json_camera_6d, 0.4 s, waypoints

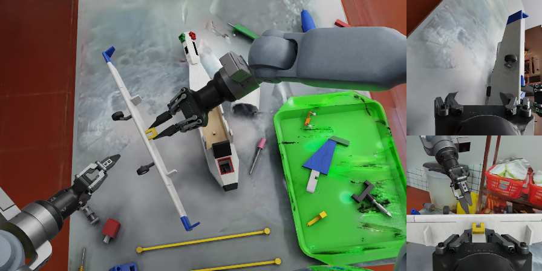R -105 -7 813, -82 51 25, -45 -86 26, 22. L -199 68 810, 44 -43 79, 51 -60 -61, 75. Camera 900, 0 -41 -91
{"right": {"position": [-0.105, -0.007, 0.813], "rotation": [-0.349, -0.103, -0.932, -0.447, -0.855, 0.262], "gripper": 0.022}, "left": {"position": [-0.199, 0.068, 0.810], "rotation": [-0.737, -0.675, 0.045, 0.513, -0.601, -0.613], "gripper": 0.075}}

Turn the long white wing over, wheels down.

{"right": {"position": [-0.129, -0.001, 0.847], "rotation": [-0.655, 0.236, -0.718, -0.570, -0.778, 0.263], "gripper": 0.000}, "left": {"position": [-0.235, 0.121, 0.824], "rotation": [-0.670, -0.742, 0.032, 0.729, -0.666, -0.158], "gripper": 0.050}}
